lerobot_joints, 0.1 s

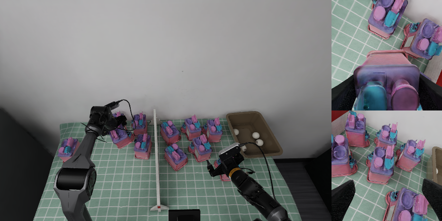R joints 24 53 -28 -36 18 23, 274 -222 203, 80 14 -59, 35 -90 27, 99. L joints -4 107 -97 -1 64 -31, 450 265 197, 33 1 -94, 44 -89 14, 76. Camera -66 22 919, 66 -2 -75, -3 -100 -1
{"right_j1.pos": 23.6, "right_j2.pos": 53.1, "right_j3.pos": -28.0, "right_j4.pos": -36.0, "right_j5.pos": 18.2, "right_j6.pos": 22.6, "right_grip.pos": 99, "left_j1.pos": -3.7, "left_j2.pos": 107.3, "left_j3.pos": -97.1, "left_j4.pos": -0.9, "left_j5.pos": 63.8, "left_j6.pos": -30.7, "left_grip.pos": 76}

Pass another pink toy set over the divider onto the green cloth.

{"right_j1.pos": 38.1, "right_j2.pos": 60.3, "right_j3.pos": -38.8, "right_j4.pos": -41.5, "right_j5.pos": 25.1, "right_j6.pos": 24.9, "right_grip.pos": 99, "left_j1.pos": -12.0, "left_j2.pos": 100.1, "left_j3.pos": -92.7, "left_j4.pos": -3.3, "left_j5.pos": 59.5, "left_j6.pos": -48.1, "left_grip.pos": 60}
